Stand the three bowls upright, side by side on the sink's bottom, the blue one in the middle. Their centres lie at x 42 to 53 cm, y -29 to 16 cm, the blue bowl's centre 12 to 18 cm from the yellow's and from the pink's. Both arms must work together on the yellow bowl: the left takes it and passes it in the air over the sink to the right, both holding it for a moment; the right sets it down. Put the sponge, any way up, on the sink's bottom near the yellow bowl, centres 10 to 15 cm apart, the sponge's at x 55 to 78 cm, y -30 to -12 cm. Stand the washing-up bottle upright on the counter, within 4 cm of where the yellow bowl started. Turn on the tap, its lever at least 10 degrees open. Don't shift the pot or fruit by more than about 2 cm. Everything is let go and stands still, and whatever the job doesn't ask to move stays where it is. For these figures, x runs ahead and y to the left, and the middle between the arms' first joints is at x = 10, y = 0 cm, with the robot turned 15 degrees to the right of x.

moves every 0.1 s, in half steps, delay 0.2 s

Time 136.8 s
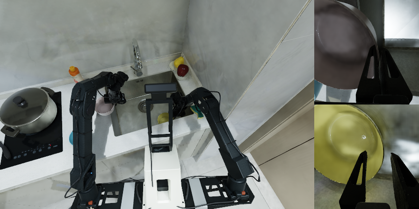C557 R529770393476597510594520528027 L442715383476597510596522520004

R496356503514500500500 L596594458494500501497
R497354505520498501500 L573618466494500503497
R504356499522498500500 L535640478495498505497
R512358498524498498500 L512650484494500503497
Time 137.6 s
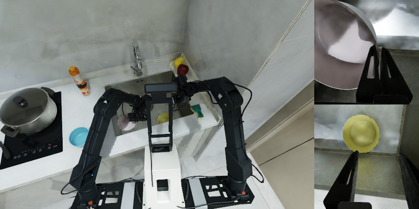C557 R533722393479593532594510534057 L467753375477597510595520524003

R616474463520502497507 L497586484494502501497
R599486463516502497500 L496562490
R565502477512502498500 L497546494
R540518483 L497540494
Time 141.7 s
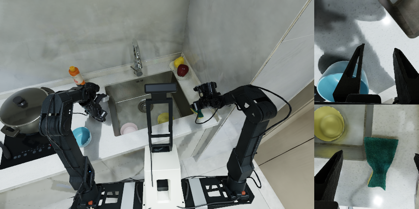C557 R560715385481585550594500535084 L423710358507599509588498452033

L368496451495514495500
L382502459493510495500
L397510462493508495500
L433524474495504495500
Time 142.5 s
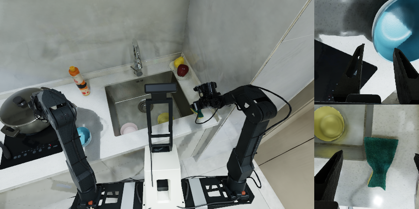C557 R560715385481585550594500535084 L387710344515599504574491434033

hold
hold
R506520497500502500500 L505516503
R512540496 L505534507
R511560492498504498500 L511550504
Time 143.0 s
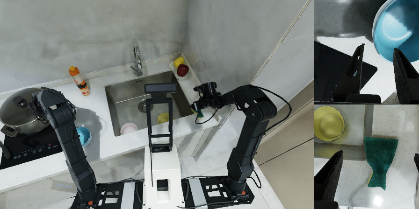C557 R560715385481584550594500535084 L387711345515599504574491434033

R509570492 L512558500
R503564493 L513552496
R503558493 L512544496
R501534496498500500460 L507526495498500498467
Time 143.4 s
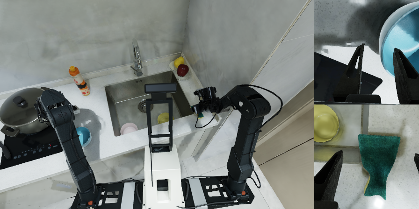C557 R562724385482584551594500533084 L387720347515599505574492434033

R501516494498500500460 L505512495498500500467
R499504496498500500460 L503504495498500500481
R498500500500500500460 L504502497
R498500500500500500460 L504502497
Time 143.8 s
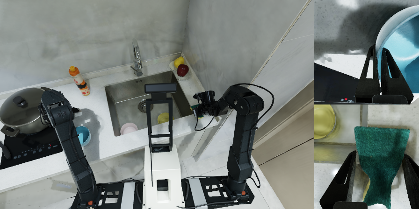C557 R562731384483585550595500533046 L388724346516599505574491434005

R498500500500500500461 L504502497
R500500500500500500461 L504502497
L502502498
L502502498
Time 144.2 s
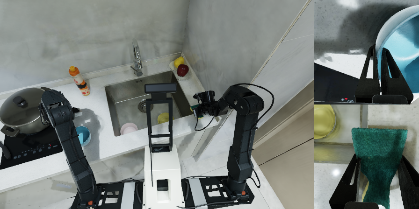C557 R562731384483585550595500533040 L388724346515599505574492433005

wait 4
R500482500 L502484498
R498464500 L502468500
R488440514 L508444509
R476428524 L511428520505502503496
R472438527 L514434522507502505496
R474454525 L513450520507502505496
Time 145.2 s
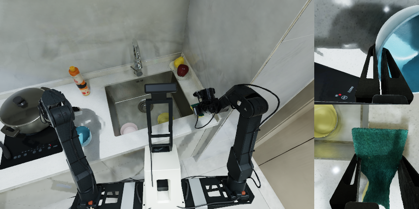C557 R561724384484586548594500533039 L391719345518598501575487435005

R486478514 L508470513505502503496
R493490505 L502484510
L497490507
L497490507
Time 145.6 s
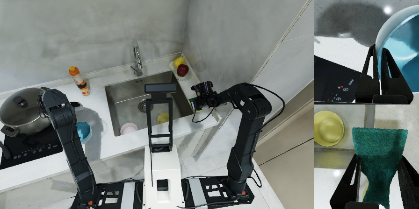C557 R558717388483585550594500533039 L394712347517598502574489434005

L497490507
L497492507
L499494504
L498496502
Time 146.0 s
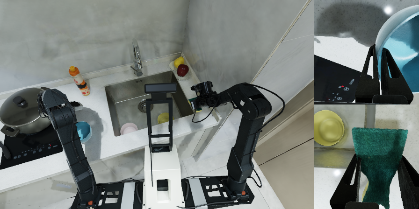C557 R557717388483585550594500533039 L393711348517599503574489434005

L498496502
hold
hold
hold
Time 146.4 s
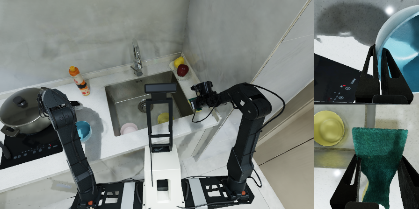C557 R557717388483585550594500533039 L393711348516599503574490433005

hold
R484508513 L520502509
R469514523 L539504518
R440528540500496500490 L571506535
R423542551 L592508544
R405556562498494500490 L616508552502506500496
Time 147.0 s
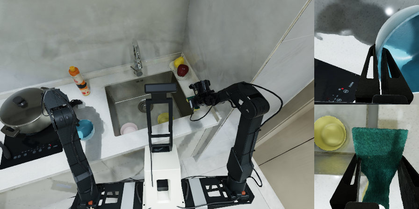C557 R554717391483584551595500532039 L398711351516599503575490435005

R400568567496494501490 L627510556502506498496
R400582567 L631510560503508495496
R403592564498496498490 L630512564504508497496
R414608559498494498490 L630516564502506498496
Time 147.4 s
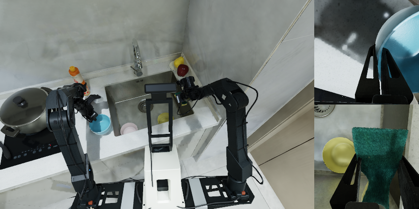C557 R536725405481583552594500534039 L420713361515599503576491436005

R426622553498494498490 L632518562499506496496
R448638541496496499490 L632524562498506498496
R465650532495494497490 L631532560498506498496
R483652523497494496490 L629548558496506499496
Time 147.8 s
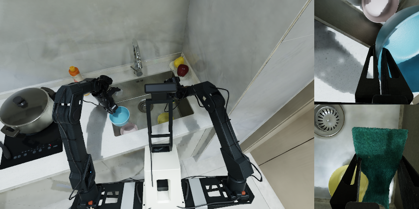C557 R520741418479583552593501536039 L444713374515599506576492436005

R493648519 L626562554496504501496
R498620511 L606596543
R497594507 L588624530494504501496
R498572498 L546648511492502503496
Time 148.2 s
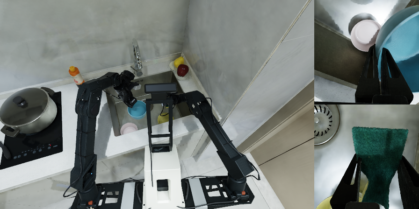C557 R516766423478583551592501538039 L467719386517598508575492435005

R500552502 L518660499494502503496
R502544500 L500660488494502503496
R504542497 L494656487494502503496
R504528497 L498634488
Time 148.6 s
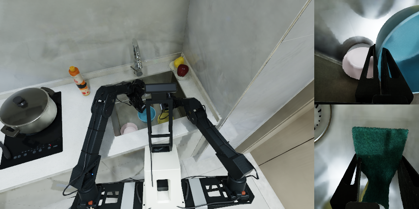C557 R515777424478583551592501538039 L476744391516598507575492434005

R505518495 L500616486
R504510497 L500586486
R504506499 L500566490
R504504499 L499548494
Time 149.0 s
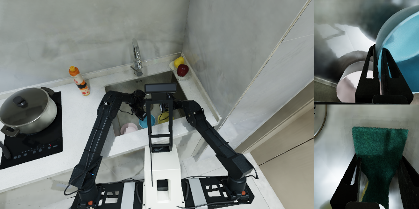C557 R515781424479584550592500538039 L475767390515599506575492434005

R504504499 L499542496
R504504499 L500526498
R500502500 L502514500
L502506500
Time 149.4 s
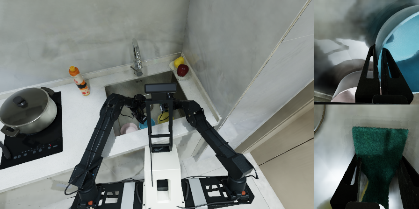C557 R515782423479584550592500539039 L475775389515599504575491434005

L500504500
hold
hold
R500500500500498500526 L500502498500500498524
R500500500500498500526 L500502500500500498524
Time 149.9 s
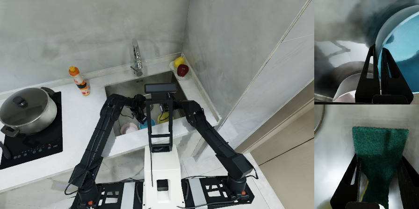C557 R515782424479584550592500539039 L475776389515599505574492434005

R500500500500500500521 L498500500500500500517
R502502500500500500505
hold
hold
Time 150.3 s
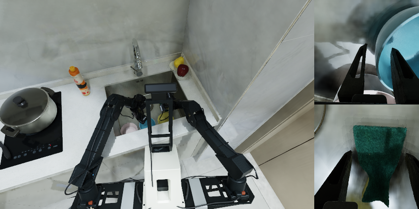C557 R515782424478584550592500540063 L475776389516599505574491434027

hold
R502480498 L496480499
R501458494 L493462497
R501416494 L492424503
R502382498 L495394507
R499354492502500502500 L498366514511490492514
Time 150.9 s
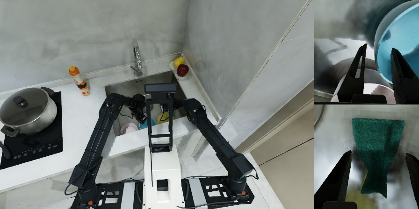C557 R517779422479585548592500540063 L474772388516599503574491434027

R500344486 L505350517520482485514
R502342475500502502500 L502348522531474477508
R507346466498502500500 L500350526538466470500
R520358448498500500537 L492362528539464467500
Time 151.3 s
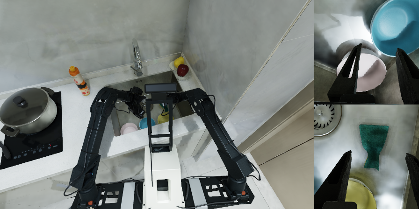C557 R517755419479585548592500540063 L473751389520597511579490440040

R530368436498500500537 L491372532541466467500
R544382420498500500523 L487386543540464469500
R546390411498500500505 L482398550538464470500
R553400402 L478414562537464468500
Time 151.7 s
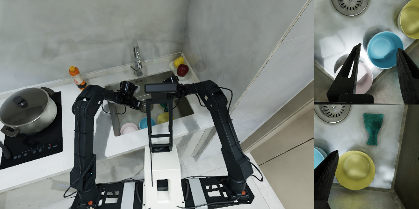C557 R522731408481587546592499540098 L472727395534584542590485458041

R557406402498500500500 L471428570538464470500
R554420408 L466442578536464470500
R548428419498502502500 L465452585534466470500
R535448440 L464460591534466472500
